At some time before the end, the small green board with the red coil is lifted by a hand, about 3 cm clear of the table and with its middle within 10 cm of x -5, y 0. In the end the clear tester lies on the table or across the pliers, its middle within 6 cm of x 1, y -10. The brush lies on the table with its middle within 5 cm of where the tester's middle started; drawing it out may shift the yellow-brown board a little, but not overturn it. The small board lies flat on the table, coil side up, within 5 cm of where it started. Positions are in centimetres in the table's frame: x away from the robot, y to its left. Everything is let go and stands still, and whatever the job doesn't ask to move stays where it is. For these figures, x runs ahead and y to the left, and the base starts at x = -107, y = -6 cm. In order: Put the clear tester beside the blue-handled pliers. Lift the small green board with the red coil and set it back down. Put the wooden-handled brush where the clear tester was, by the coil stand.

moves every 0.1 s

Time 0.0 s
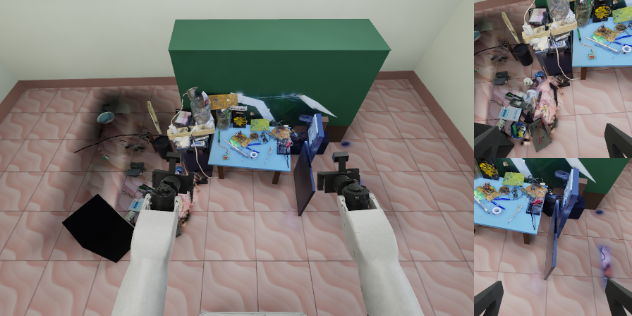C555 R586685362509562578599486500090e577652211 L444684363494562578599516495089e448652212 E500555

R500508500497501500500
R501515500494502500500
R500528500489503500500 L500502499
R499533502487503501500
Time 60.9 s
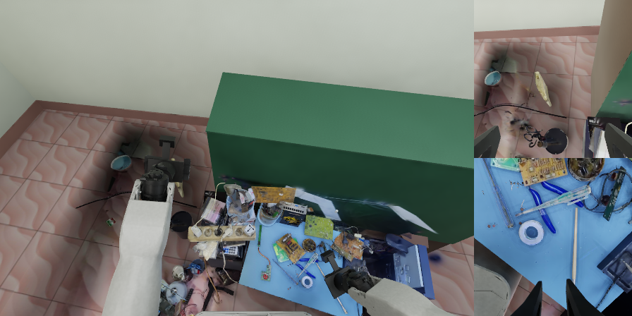C555 R584750282491597522592500540021e638625205 L444664363494562578599516495089e446652214 E500555

R500502499
hold
hold
hold
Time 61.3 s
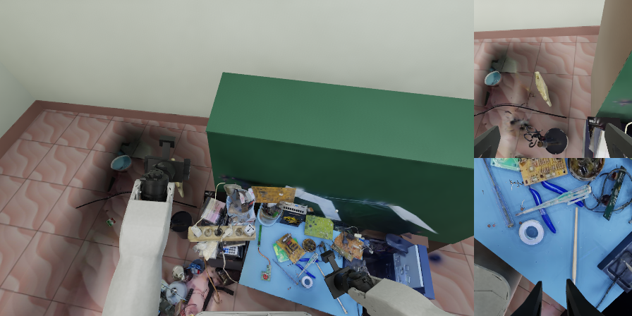C555 R584750282491597522592500540021e638625205 L444664363494562578599516495089e446652214 E500555

hold
hold
hold
hold
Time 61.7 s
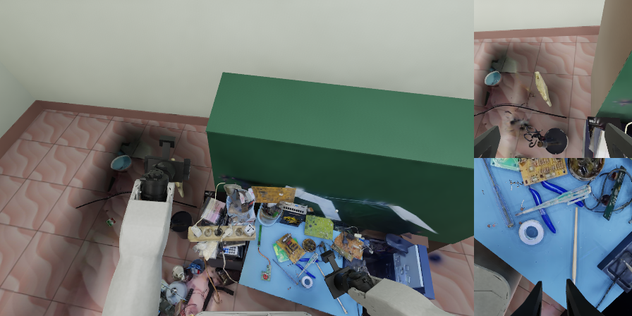C555 R585750282491597522592500540021e638625205 L444664363494562578599516495089e446652214 E500555

hold
hold
hold
hold
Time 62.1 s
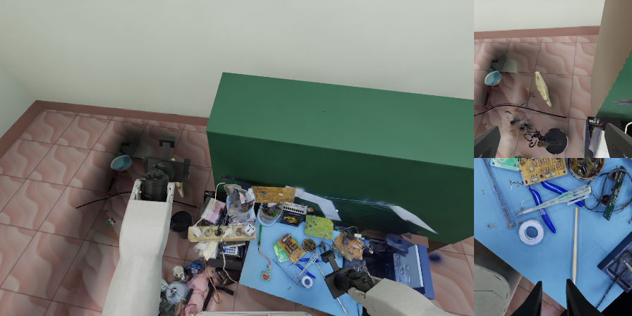C555 R585750282491597522592500540021e638625205 L444664363494562578599516495089e446652214 E500555

done
